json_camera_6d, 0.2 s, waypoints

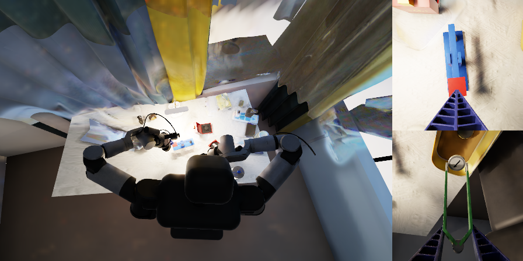R 10 234 1049, -46 49 74, 49 84 -25, 38. L -155 86 1211, 48 16 86, 22 93 -29, 0. Camera 1297, 1 -30 -95
{"right": {"position": [0.010, 0.234, 1.049], "rotation": [0.742, -0.252, 0.621, 0.491, 0.836, -0.246], "gripper": 0.038}, "left": {"position": [-0.155, 0.086, 1.211], "rotation": [0.850, -0.329, -0.410, 0.220, 0.931, -0.291], "gripper": 0.000}}

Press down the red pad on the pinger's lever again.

{"right": {"position": [0.008, 0.243, 1.072], "rotation": [0.742, -0.251, 0.622, 0.490, 0.836, -0.247], "gripper": 0.000}, "left": {"position": [-0.155, 0.086, 1.212], "rotation": [0.849, -0.335, -0.408, 0.226, 0.929, -0.293], "gripper": 0.000}}
